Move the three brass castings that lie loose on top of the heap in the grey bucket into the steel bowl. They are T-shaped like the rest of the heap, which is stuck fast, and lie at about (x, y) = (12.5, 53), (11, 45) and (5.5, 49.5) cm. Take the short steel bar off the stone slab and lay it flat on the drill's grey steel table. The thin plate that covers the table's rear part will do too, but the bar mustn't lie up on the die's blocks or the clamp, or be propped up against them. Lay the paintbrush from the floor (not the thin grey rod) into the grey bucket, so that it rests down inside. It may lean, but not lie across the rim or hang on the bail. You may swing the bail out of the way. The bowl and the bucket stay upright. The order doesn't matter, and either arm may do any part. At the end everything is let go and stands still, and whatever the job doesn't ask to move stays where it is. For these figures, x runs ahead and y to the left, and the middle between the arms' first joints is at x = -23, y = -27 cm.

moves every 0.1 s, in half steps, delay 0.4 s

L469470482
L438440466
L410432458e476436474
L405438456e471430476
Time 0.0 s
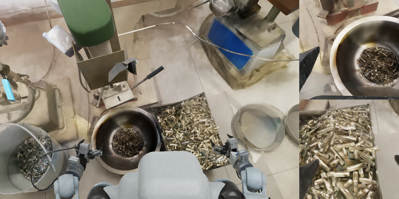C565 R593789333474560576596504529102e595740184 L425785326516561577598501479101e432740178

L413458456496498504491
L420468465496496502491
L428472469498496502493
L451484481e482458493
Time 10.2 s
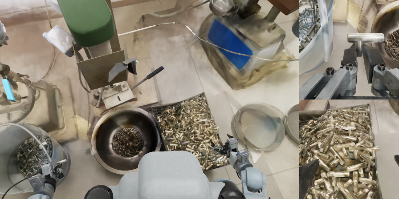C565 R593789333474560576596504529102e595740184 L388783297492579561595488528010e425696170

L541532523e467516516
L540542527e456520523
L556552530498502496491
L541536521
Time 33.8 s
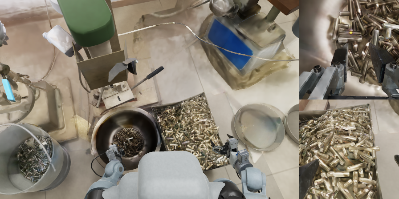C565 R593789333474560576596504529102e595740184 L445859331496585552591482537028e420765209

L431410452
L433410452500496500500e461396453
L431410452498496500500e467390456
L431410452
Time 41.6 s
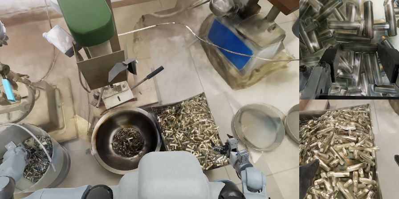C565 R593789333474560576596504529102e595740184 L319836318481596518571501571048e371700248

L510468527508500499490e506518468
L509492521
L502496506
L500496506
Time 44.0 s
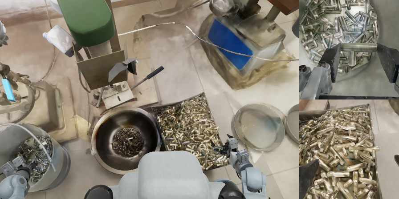C565 R593789333474560576596504529102e595740184 L349790300480586547580486558048e400694186

L571466492502508498490
L547478493
L550500501500504500490
L562518508500504500490
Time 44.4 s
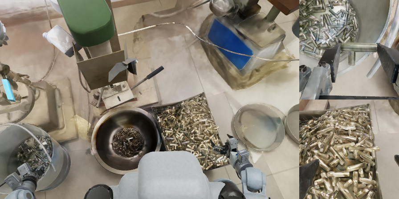C565 R593789333474560576596504529102e595740184 L365777294483582554583482553048e416688175

L575528511500506498490
L554520507
L545528511502504498490e502522496
L545542515502504500490e492532499
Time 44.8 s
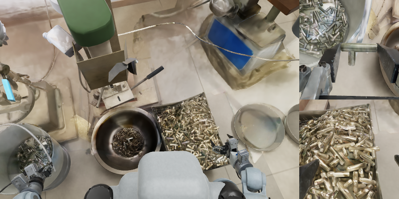C565 R593789333474560576596504529102e595740184 L376776294484582555585482550048e422687172

L559552520502506496490
L545536517
L539540517
L539548521500504500490
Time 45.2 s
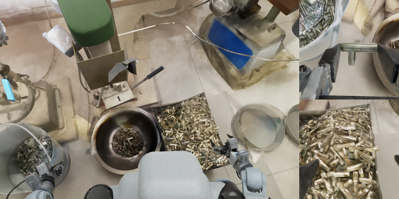C565 R593789333474560576596504529102e595740184 L385782296486581557586482547048e422690172

L553558523500506496490
L537542514
L533542516
L533550522500502500490
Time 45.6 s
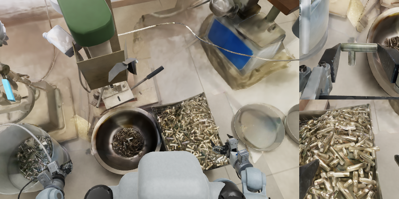C565 R593789333474560576596504529102e595740184 L393791300489581557588481544048e418695173

L544558527500506498490
L531544514
L531542516
L535550524498502500490
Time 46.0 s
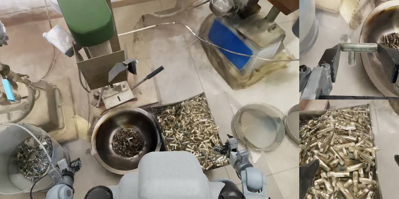C565 R593789333474560576596504529102e595740184 L401800305491581558588480542048e412702177

L544558531
L529542522e485550523
L529542520498502500490e488552523
L532548526
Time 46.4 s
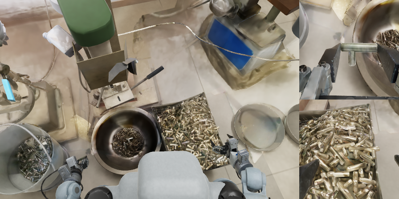C565 R593789333474560576596504529102e595740184 L408809309492581558589480540048e406710182

L542556533498502500490
L531540524
L528540526498502500490
L530548532
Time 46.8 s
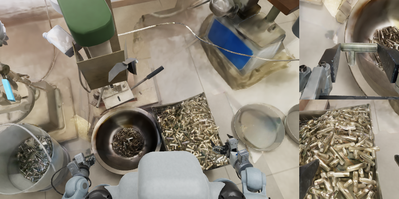C565 R593789333474560576596504529102e595740184 L415819315493582557590480539048e401722189

L538556536498502500490
L526540526
L526540526
L530548532498502500490
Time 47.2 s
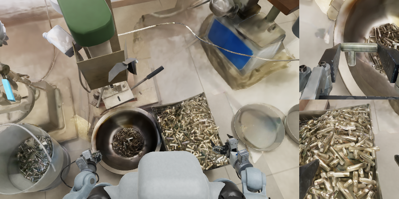C565 R593789333474560576596504529102e595740184 L421826321493582557590481539048e399732195

L538556536
L524540528498502502490
L527542524
L530550530496500500490e534560532
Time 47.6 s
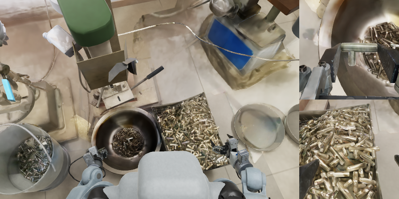C565 R593789333474560576596504529102e595740184 L428836328494583556591481537048e400744203

L538558534496500500490e540566537
L524540528
L524542526496502500490
L528552530
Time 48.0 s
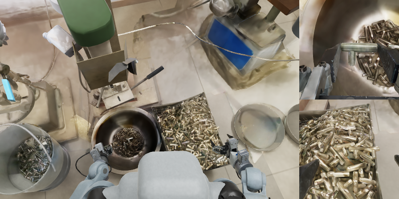C565 R593789333474560576596504529102e595740184 L433844333495583555591482537048e404753209

L534558536
L527544522
L525544522498502502490
L526550526
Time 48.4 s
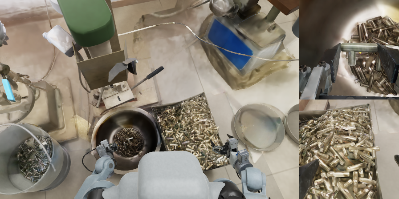C565 R593789333474560576596504529102e595740184 L438852340495584554591482536048e409763216

L530552526
L523544519
L513528511
L511524509e521516511
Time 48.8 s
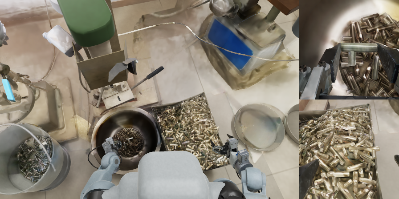C565 R593789333474560576596504529102e595740184 L443861345495584553592483536048e415770222

L511524509e523514512
L512524507498500500490
L506520504
L508516505
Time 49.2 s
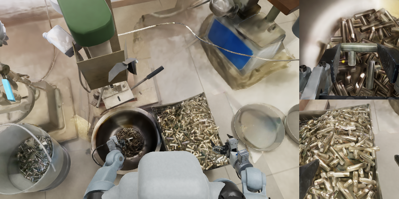C565 R593789333474560576596504529102e595740184 L447868349495584553592483536048e419774227

L506512500
L506510502
L508512503
L508514503
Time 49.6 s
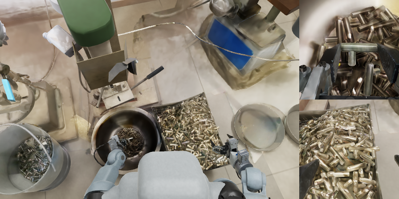C565 R593789333474560576596504529102e595740184 L448871350495585553592484536048e422776229

L506510500498500500519
L504504498498500500519
L502500498500500500516
L502500498500500500505
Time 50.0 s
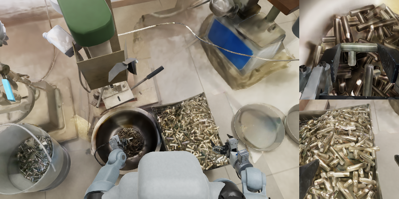C565 R593789333474560576596504529102e595740184 L449873351495585553592484536048e422776230

hold
L502502496
hold
hold
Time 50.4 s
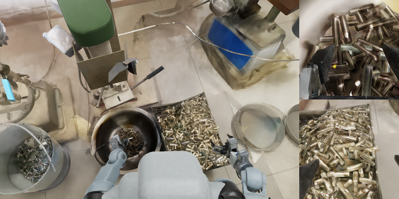C565 R593789333474560576596504529102e595740184 L449873351495585552592484536065e423777231

hold
hold
hold
L477462515500506500500
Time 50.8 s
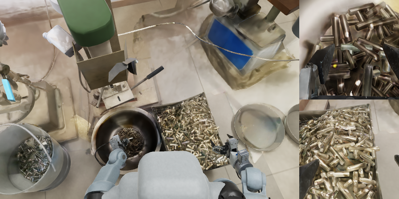C565 R593789333474560576596504529102e595740184 L449874351495585552592484536065e422776231

L452426529500510502500
L427404549502510502500
L431406548502510502500
L427410551502510502500
L425416551502510502500e420448535
L425434545502508502495e419444537
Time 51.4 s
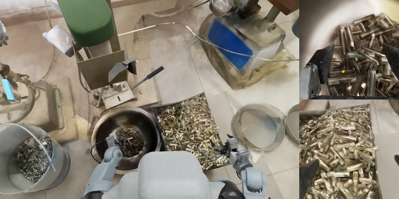C565 R593789333474560576596504529102e595740184 L440861355498586551594485530065e413772232

L431450540502508502495
L444464530500506500500
L457478521e456460525
L452486523500500500495e454454531
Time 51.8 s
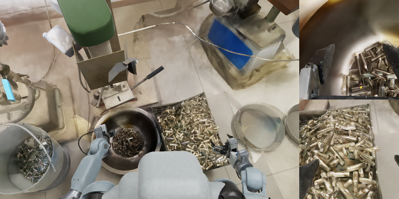C565 R593789333474560576596504529102e595740184 L427848363500586552596486525065e402765236

L440494524500504502495
L422490531
L449494519
L449506519498500500493e472466530
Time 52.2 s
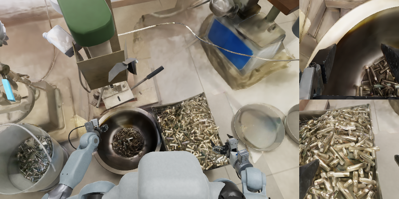C565 R593789333474560576596504529102e595740184 L420843367502586551596484522060e393757241

L442516522496504498493e471462540
L416518529498504504495
L447514517
L457532509494506502495
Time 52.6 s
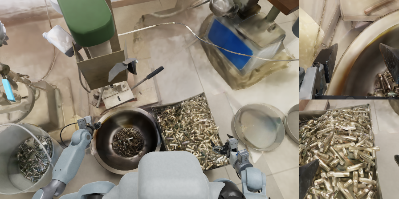C565 R593789333474560576596504529102e595740184 L410842371504586552597484520055e388751246

L459548511490514501495e495488552
L443554512488514503500e496488562
L451558507488520507500
L470560502488520505500
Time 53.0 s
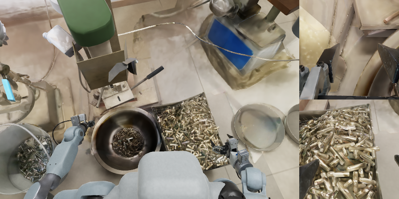C565 R593789333474560576596504529102e595740184 L400846375505587550598485515050e385748253

L484556497488516503500
L484532499492508501500
L488522499494508502500e502492532
L494524498494510504500e502492532
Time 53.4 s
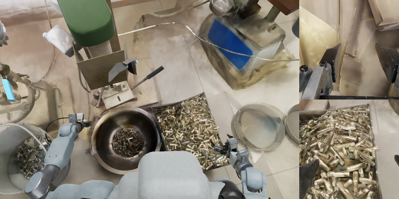C565 R593789333474560576596504529102e595740184 L393859377510591540599489501046e386748264

L494524496494510504500
L494520498496506502500
L494516500496504502500
L496512500496504502500
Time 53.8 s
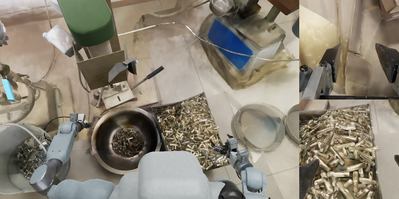C565 R593789333474560576596504529102e595740184 L392865376511593536599490495046e388748270

L498510502496504500500
L496512500498504500500e503492522
L494514500498504502500e501490522
L492508497
